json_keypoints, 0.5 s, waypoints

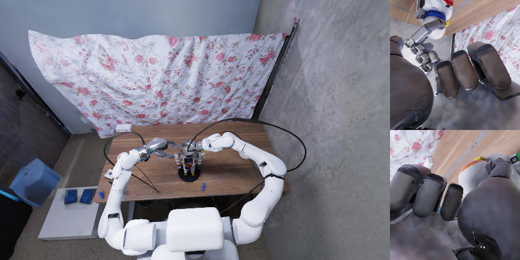R 536 12 317, 69 0 -73, -5 -100 -5, 67, tips -53 -118 238, -56 -200 244, -20 -140 138, -1 -142 133, 16 -149 128. L 470 105 385, -4 -58 -81, 95 -27 14, 46, tips -89 135 214, -89 194 219, -43 152 124, -25 150 119, -8 162 111. Camera -118 13 1284, 65 -4 -76, -6 -100 1
{"right": {"points": [453.1, 11.3, 404.3, 537.7, 55.2, 319.3, 533.4, -31.5, 314.8], "thumb": [-52.9, -117.7, 238.5], "index": [-55.9, -199.9, 243.6], "middle": [-19.6, -140.0, 138.0], "ring": [-0.9, -141.8, 133.2], "little": [16.1, -149.3, 128.0]}, "left": {"points": [474.9, 174.6, 482.9, 501.1, 96.0, 390.0, 438.0, 113.6, 380.9], "thumb": [-88.9, 134.6, 213.8], "index": [-89.0, 194.4, 218.8], "middle": [-42.8, 152.4, 124.0], "ring": [-25.0, 150.1, 118.6], "little": [-8.5, 161.7, 111.4]}}

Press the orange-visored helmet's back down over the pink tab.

{"right": {"points": [453.8, 12.1, 404.7, 538.0, 56.6, 319.1, 533.8, -32.6, 315.2], "thumb": [-53.0, -117.4, 238.4], "index": [-55.9, -200.0, 243.6]}, "left": {"points": [474.6, 174.9, 482.7, 501.3, 96.3, 389.8, 437.2, 114.0, 380.6], "thumb": [-88.7, 135.4, 213.7], "index": [-88.2, 192.8, 218.7], "middle": [-42.8, 152.4, 124.1]}}
